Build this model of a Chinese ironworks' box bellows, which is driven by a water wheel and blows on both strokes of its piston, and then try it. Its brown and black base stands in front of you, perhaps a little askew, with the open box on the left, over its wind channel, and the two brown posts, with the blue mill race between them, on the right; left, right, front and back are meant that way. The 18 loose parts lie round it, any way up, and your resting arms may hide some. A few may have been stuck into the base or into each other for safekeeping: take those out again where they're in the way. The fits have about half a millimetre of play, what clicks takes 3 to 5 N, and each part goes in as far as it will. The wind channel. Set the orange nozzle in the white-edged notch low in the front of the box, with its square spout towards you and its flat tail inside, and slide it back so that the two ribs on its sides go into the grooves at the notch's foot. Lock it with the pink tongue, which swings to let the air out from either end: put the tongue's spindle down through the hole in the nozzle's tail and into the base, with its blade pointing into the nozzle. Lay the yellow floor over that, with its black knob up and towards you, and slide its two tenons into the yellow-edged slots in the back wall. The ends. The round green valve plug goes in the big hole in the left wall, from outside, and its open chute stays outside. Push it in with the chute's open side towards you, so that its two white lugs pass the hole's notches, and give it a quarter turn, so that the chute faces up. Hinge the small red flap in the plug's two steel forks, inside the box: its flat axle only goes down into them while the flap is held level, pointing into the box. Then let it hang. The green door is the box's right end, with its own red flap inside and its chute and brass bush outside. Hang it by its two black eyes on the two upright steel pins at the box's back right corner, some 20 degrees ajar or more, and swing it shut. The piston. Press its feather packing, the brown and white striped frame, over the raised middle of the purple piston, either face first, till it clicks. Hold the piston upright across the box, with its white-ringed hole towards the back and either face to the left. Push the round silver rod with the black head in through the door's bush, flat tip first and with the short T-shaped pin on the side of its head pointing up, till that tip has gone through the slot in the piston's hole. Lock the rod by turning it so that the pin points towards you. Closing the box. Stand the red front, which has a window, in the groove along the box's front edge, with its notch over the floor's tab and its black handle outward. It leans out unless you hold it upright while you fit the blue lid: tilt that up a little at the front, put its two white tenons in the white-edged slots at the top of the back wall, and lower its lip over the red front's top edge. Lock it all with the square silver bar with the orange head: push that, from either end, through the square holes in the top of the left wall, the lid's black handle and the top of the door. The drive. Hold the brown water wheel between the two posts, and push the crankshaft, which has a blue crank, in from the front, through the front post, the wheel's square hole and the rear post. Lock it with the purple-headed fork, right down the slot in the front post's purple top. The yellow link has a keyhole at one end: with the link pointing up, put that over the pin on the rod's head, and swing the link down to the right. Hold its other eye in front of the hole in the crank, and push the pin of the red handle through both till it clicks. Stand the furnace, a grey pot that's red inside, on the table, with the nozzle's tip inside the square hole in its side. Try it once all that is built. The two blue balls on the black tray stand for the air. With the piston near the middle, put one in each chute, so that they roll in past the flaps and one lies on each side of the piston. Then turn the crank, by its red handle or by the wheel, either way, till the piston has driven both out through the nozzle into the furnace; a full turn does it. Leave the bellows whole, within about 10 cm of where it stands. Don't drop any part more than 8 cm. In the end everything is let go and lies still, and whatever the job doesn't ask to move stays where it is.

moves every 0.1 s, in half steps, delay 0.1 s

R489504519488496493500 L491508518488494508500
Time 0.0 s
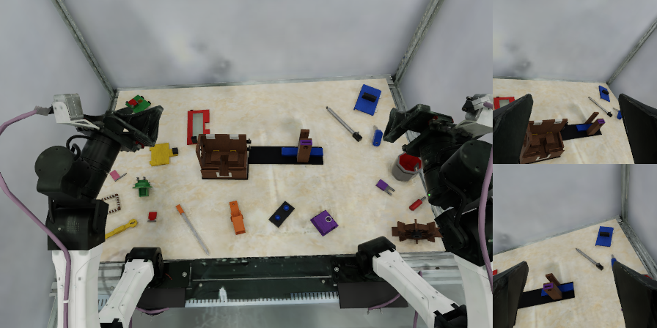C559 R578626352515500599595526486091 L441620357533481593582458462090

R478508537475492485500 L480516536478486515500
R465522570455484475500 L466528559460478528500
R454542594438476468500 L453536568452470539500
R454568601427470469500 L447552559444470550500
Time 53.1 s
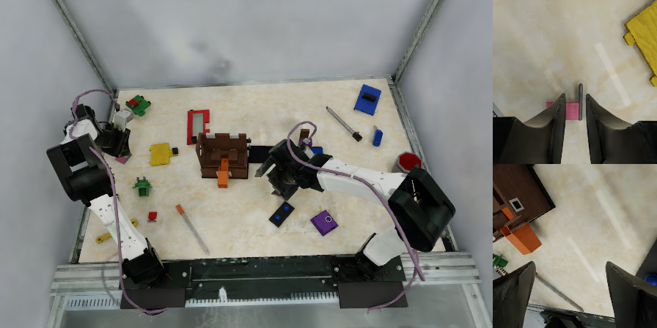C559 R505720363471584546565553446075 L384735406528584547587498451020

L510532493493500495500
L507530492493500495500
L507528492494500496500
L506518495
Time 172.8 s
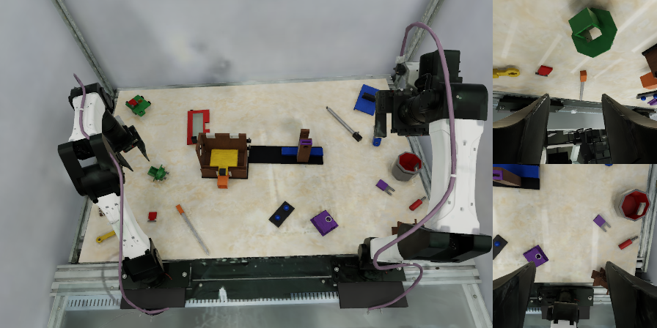C559 R581661366500584555600501500075 L406713380525596489575488565054

L490536529471416487500
L493536526473426486500
L496540520477440489500
L500546518481450489500
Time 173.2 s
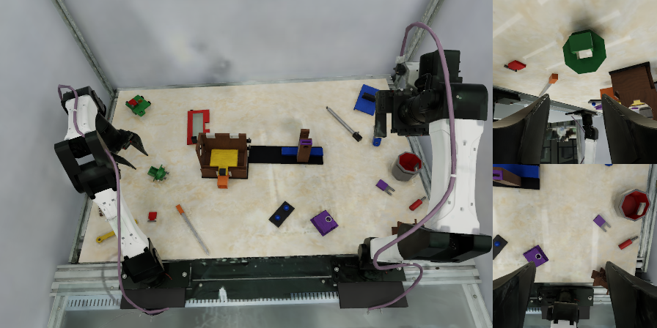C559 R581661366500584555600501500075 L404717384532594489546495589054

L506556508485464492500
L512566503489476492500
L512564497491486491500
L509552500495492494500
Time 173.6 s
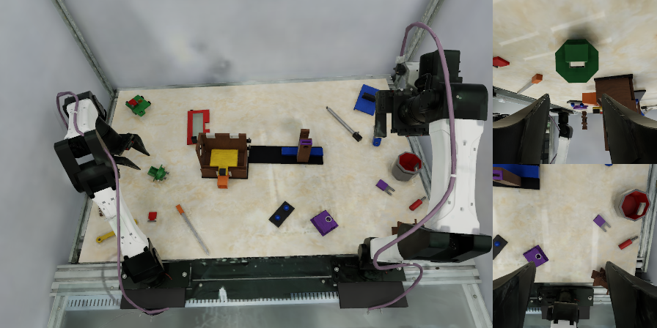C559 R581661366500584555600501500075 L405722384535593488534499594054

L504538505497494495500
L504532500497496495500
L505530496496496493500
L504528494495498494500
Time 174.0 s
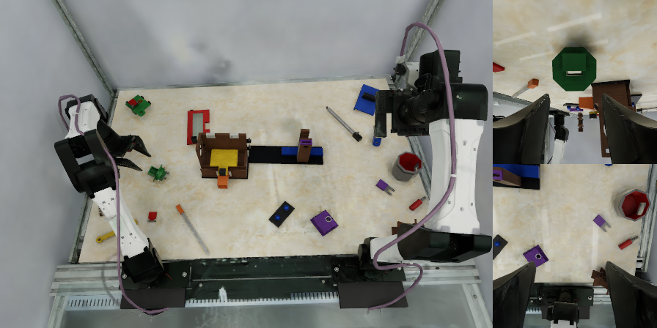C559 R581661366500584555600501500075 L405723385534593490532498595054

L504524494495498494500
L505524496495498494500
L505524496495498494500
L505520496496498495500
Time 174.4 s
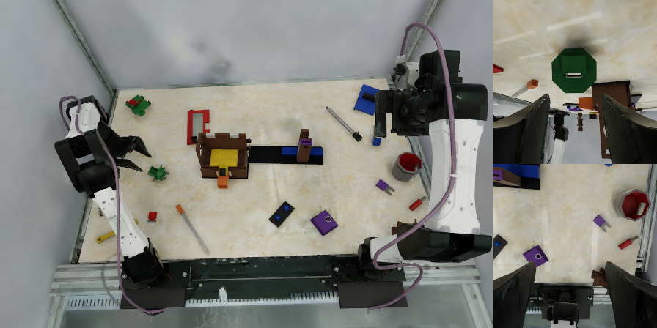C559 R581661366500584555600501500075 L406725385536593489532498595054

L501512497
hold
hold
hold
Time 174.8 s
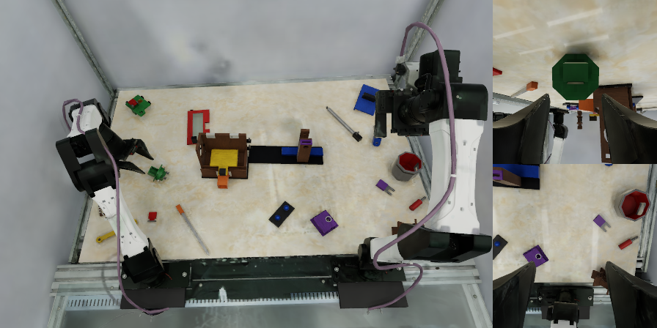C559 R581661366500584555600501500075 L406727384537592488532499595054

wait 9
L504512498
L510526497
L510526497
L513528498500500500500
L511524504
